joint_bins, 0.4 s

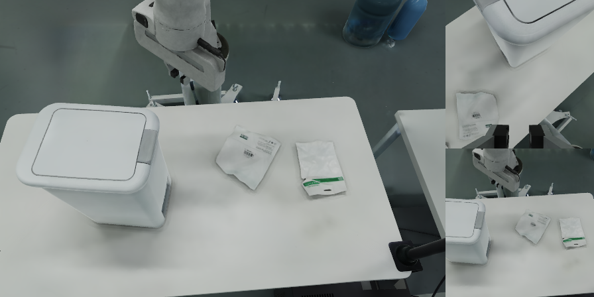R joints -12 -15 6 -131 -6 116 86, 460 -64 365, -2 -12 -99, -70 -71 10, 17. Camera 915 -42 859, -47 8 -88, 15 99 1

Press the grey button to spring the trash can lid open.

118 172 133 182 110 116 207 0
